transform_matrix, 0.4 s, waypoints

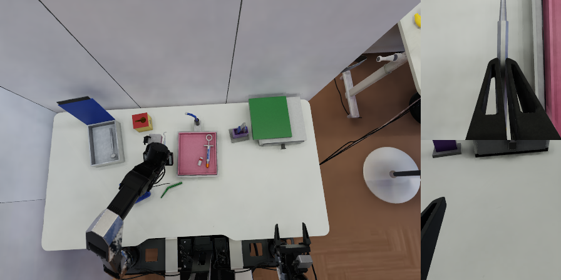R 120 -335 110, 100 -3 -3, -3 -100 -7, 97. L 434 133 103, 57 -5 -82, -10 -100 0, 7. Camera 286 -58 960, 20 0 -98, -5 -100 -1
right matrix: 0.027 -0.033 0.999 0.120 -0.071 -0.997 -0.031 -0.335 0.997 -0.071 -0.029 0.110; gripper: 0.097
left matrix: 0.819 -0.095 0.566 0.434 -0.080 -0.995 -0.052 0.133 0.568 -0.003 -0.823 0.103; gripper: 0.007

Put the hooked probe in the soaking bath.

left matrix: 0.823 0.074 0.563 0.461 0.064 -0.997 0.038 0.301 0.564 0.004 -0.826 0.095; gripper: 0.000
